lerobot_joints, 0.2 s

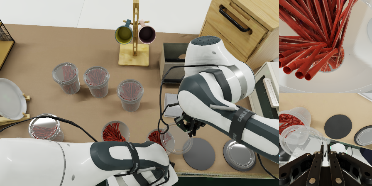R joints 35 -22 -4 -136 4 94 14, 272 -190 181, -31 -11 -94, 32 -95 1, 11. L joints -46 3 -31 -143 83 142 -128, 240 -82 19, 69 -19 -70, -28 -96 -1, 88. Camera 2 6 857, 53 -1 -85, 3 -100 4
{"right_j1.pos": 35.3, "right_j2.pos": -22.4, "right_j3.pos": -4.1, "right_j4.pos": -135.7, "right_j5.pos": 3.6, "right_j6.pos": 94.3, "right_j7.pos": 13.8, "right_grip.pos": 13, "left_j1.pos": -46.1, "left_j2.pos": 3.3, "left_j3.pos": -30.6, "left_j4.pos": -143.2, "left_j5.pos": 83.3, "left_j6.pos": 141.7, "left_j7.pos": -127.9, "left_grip.pos": 100}

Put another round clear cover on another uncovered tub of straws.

{"right_j1.pos": 36.7, "right_j2.pos": -18.2, "right_j3.pos": -2.5, "right_j4.pos": -132.9, "right_j5.pos": 5.9, "right_j6.pos": 95.1, "right_j7.pos": 15.9, "right_grip.pos": 0, "left_j1.pos": -45.8, "left_j2.pos": 4.5, "left_j3.pos": -30.1, "left_j4.pos": -142.8, "left_j5.pos": 86.1, "left_j6.pos": 142.8, "left_j7.pos": -129.7, "left_grip.pos": 100}
